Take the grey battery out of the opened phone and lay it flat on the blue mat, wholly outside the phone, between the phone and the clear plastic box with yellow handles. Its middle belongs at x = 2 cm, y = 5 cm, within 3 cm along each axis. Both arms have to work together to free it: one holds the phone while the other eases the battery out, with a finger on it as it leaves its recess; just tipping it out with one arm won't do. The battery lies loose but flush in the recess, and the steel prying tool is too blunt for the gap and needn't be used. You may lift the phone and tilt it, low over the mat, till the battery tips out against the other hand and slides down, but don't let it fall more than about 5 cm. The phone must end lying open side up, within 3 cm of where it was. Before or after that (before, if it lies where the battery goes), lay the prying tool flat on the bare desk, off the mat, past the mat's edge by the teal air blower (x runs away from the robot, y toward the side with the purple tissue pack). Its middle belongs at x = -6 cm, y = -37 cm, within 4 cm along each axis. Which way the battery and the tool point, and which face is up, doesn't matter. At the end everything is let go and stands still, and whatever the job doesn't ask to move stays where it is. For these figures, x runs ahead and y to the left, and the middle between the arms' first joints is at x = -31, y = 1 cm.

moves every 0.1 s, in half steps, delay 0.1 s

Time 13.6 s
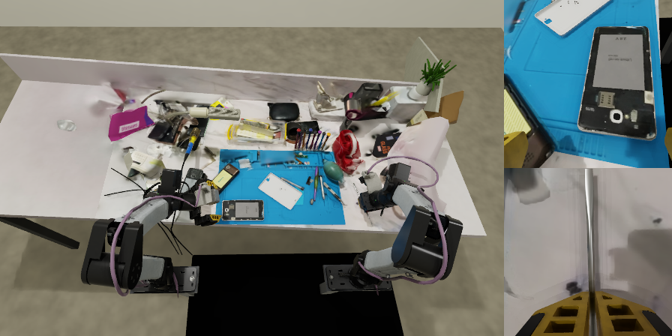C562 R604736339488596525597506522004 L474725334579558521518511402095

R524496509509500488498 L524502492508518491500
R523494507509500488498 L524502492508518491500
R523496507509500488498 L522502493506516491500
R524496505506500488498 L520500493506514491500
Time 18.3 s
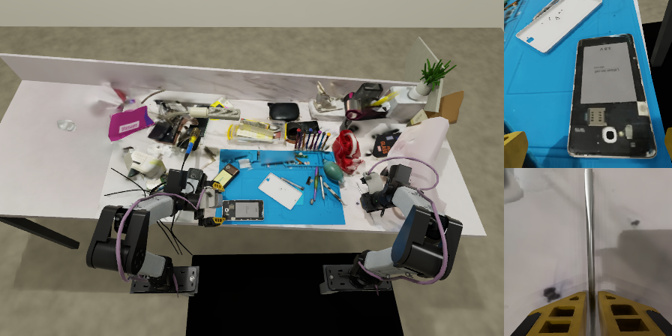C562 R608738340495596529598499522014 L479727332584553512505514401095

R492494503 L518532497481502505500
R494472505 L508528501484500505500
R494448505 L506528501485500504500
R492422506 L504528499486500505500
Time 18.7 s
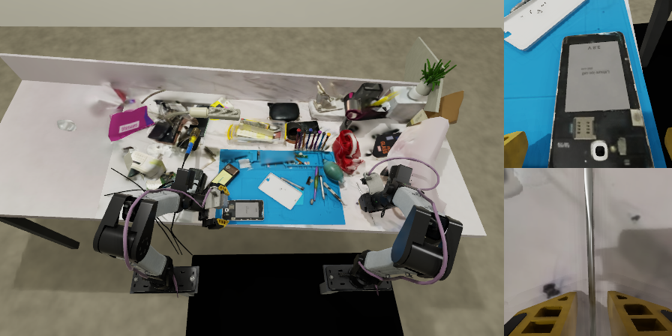C562 R608737339494596527598500522021 L482731331584554504502505400095

R493404508 L505530496486500505500
R485406496502498503493 L505522496491500504500
R478418484496498505493 L502514499492498503500
R474432479495500506500 L500508500495496504500
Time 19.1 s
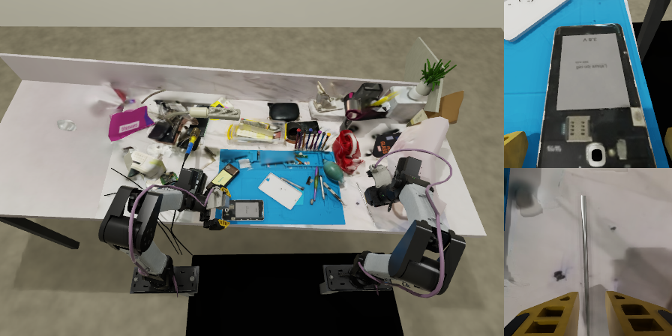C562 R608724340496595531598497522017 L483734330583555500500501400095

R477442483495500506500 L498508501495496504500
R480456487495500506500 L498508501495496504500
R483460490496500505500 L498508501495496504500
R484462495 L498508501495496504500
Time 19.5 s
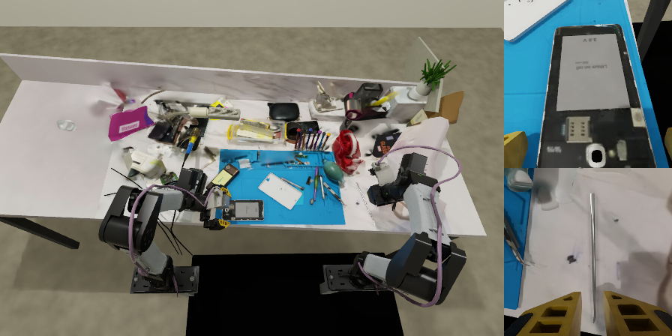C562 R607716338495595529597498522015 L483734330584555500500500400095

R485462496 L498508501495496504500
R486464501 L498508501495498504500
R487466500 L498508501495496504500
R488466501 L498508501495498504500
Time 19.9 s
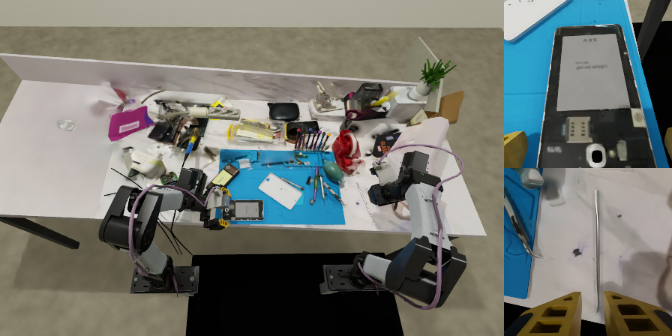C562 R606713336494596528597499523015 L483734331584555500500500400095

R488466501 L498508501495498504500
R488470504 L497510500
R489476506 L497510500495498504460
R492480506 L499510498495498504460
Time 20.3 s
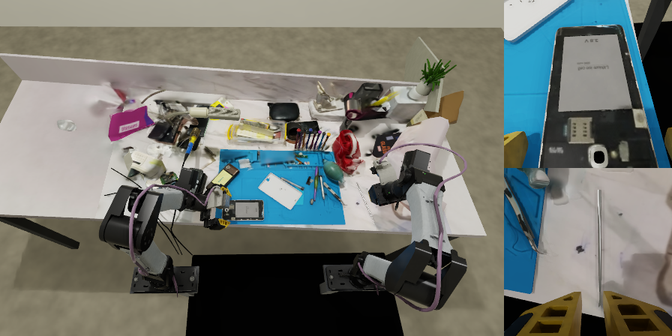C562 R605711335494596528597499523015 L483734331584555500500500400086

R493480508 L499508498497498502460
R494480509 L497508500498498504460
R494480509 L497508500498498504460
R494482509 L497508500
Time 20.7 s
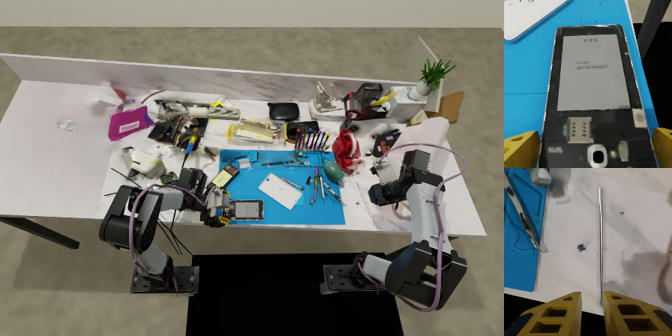C562 R605711335494596527597500523015 L483734331584555500500500400077

R494482509 L497508500
R494482509 L497508500
R494482509 L497508500
R494482509 L497508500
R494484509 L497508500
R494490505 L497508500
R494496502 L497508500
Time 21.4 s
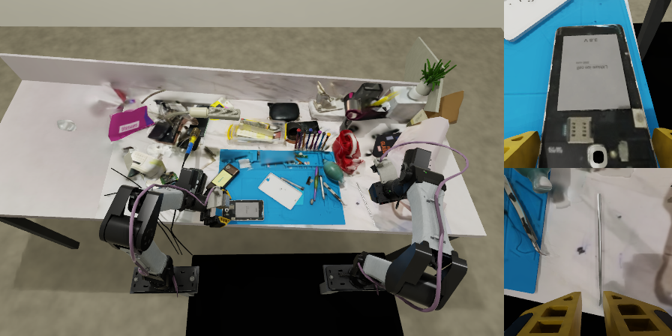C562 R605709336494596529598499522015 L483734331584555500500500400077

R496498501 L497508500
R496498501 L497508500
R496498501 L497508500
R497498502 L497508500
R497498502 L497508500
R497498502 L499506498
R497498502 L499506498
R497498502 L499506498
R497498502 L499506498
R497498502 L499506498
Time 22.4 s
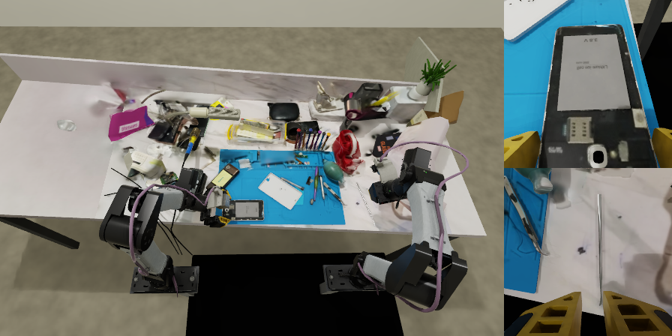C562 R604708336494596529598499522015 L483734331584555500501499400077

R476500505505494506495 L495484496499494508490
R459500509508488511495 L494462495500488513490
R437502513514482515500 L492436506508482517490
R427508513517480520500 L490416517515478516490
R442512509512486516500 L496428515513484508490
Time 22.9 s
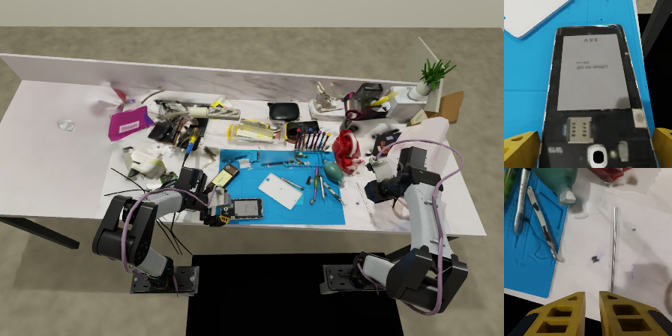C562 R598707338488594532596503529009 L482730331578562506507501400077

R441512512513484518500 L503434520519484505490
R433510518516482518500 L506436531526482508490
R419512519520478523500 L509430536538480511490
R415510520521476524500 L509428536547478512490
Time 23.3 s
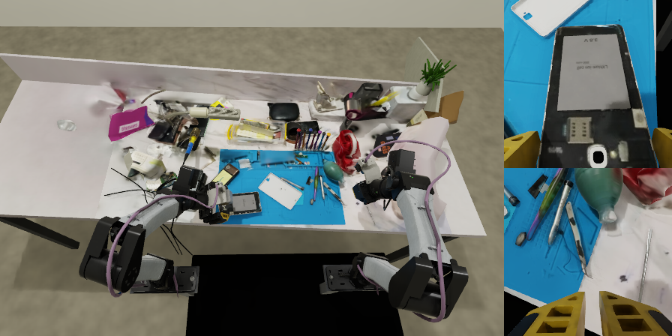C562 R588708339476590536592508539009 L481725333570569518517509402077

R415508524524476525500 L511430537551476514490
R415506527524476525500 L509436538551474514490
R415506527524476525500 L510434543554472515490
R415502527524478525500 L511430547557470512490
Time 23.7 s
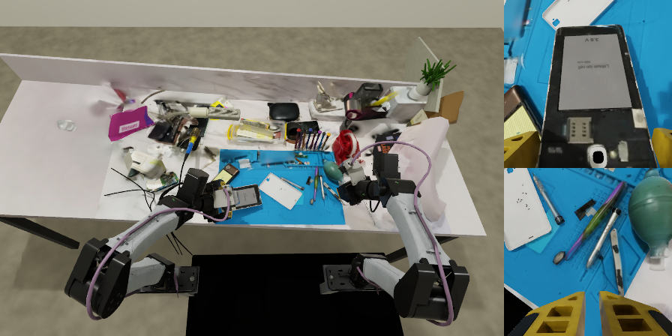C562 R574709341461583540584514552009 L482719334558573537523529407077

R413502528525478526500 L512426549558470511490
R413500528525478526500 L513420550560470510490
R415500530525476526500 L514418552560470507490
R415502530525476526500 L517416552562470506490
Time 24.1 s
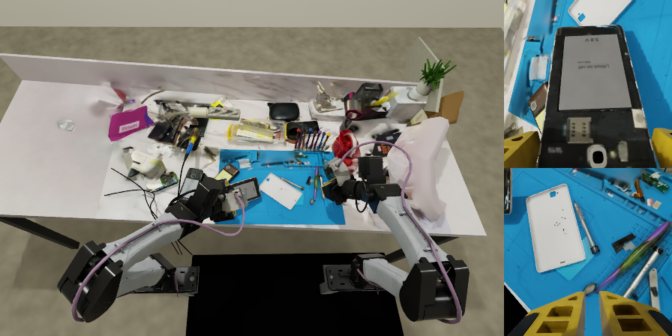C562 R561710343447574541574518564009 L484716337543570557526551418077

R415504530525476526500 L519418551561470504490
R413504528525476526500 L517424550561468504490
R413502531527476525491 L518426547560468502490
R415500534528476527491 L517424545560468502490
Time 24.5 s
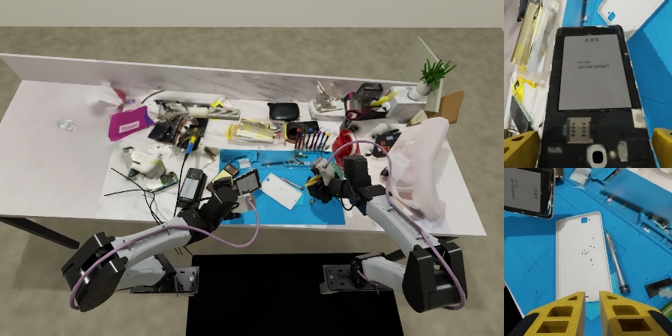C562 R547711346433564539563520575005 L487713340528560575526570434077

R426500531525482523500 L517426542560468502490
R437500530522486519500 L517426540560468502490
R443500528519490515500 L519424538560468502490
R448502527518492514500 L519420538560468500490
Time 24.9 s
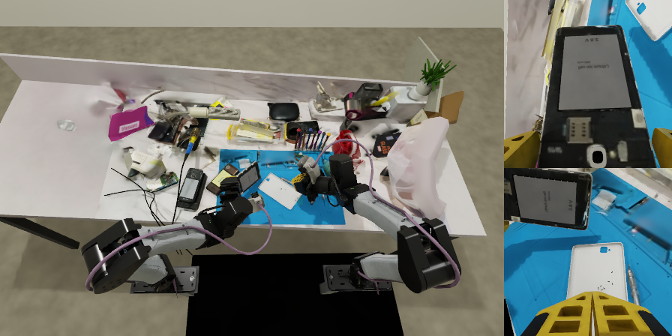C562 R536713349424554536553519583000 L490713342513546588522585452077

R448506527515492514500 L521426534557470499490
R449504529514494512500 L523432530553472497490
R449504531514494512500 L523434527548474494490
R449498536517494512500 L523436527544476489490
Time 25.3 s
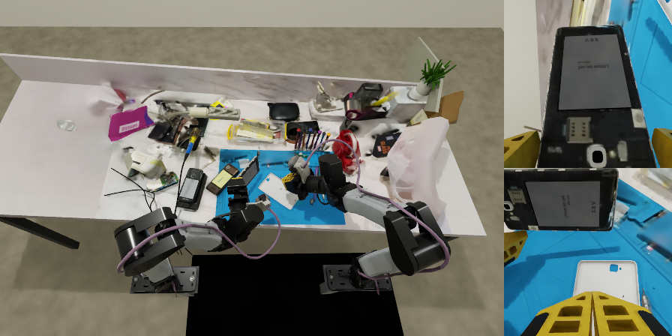C562 R528716351420550534548519586000 L493714345500528596514595472077

R455494537518494511500 L518446524536482488490
R461494532516496511500 L515458519529486488490
R469492526514496509500 L512466513520490490490
R474494522512498509500 L514470512517492490490
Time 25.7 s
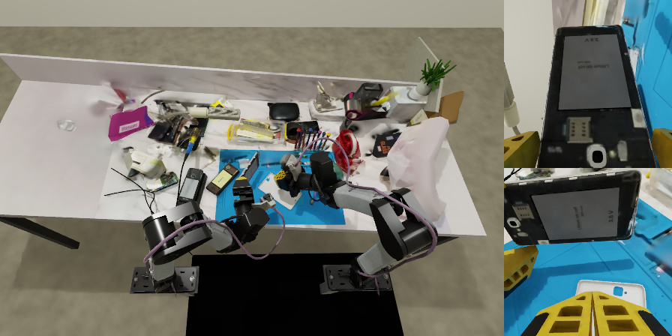C562 R522718355418547533545518588000 L494716347492517598510598484077

R480494517510498507500 L513466510514494489490
R482496516510498507500 L512462509513496488490
R482498513509498506500 L512458509512498486490
R481500515509498506500 L512458509511498484490
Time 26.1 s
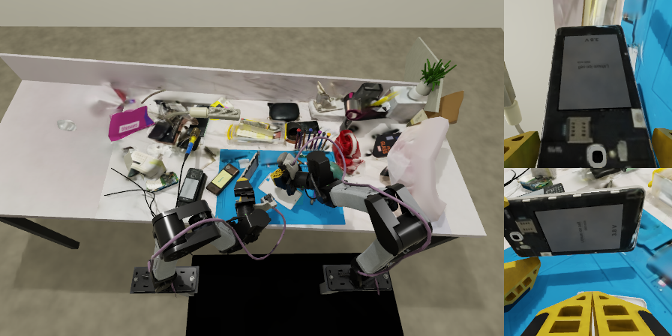C562 R519718356416544533543516589000 L495717347490515598508599486077

R478502514509498506500 L512460509511498484490
R479502516509498506500 L510462507511498484490
R485500514508498504500 L510462507511498484490
R491496512508500504500 L510464507509500486490
